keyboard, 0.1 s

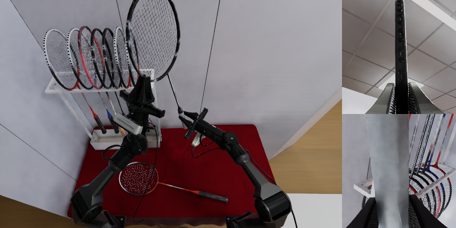R 44 658 507, -78 2 62, -60 24 -77, 23. L -81 334 384, 22 -89 40, 80 -7 -59, 10. Camera 1124, -1 78 62, 100 2 0

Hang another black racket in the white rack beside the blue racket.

R> x23 L> r1 x10
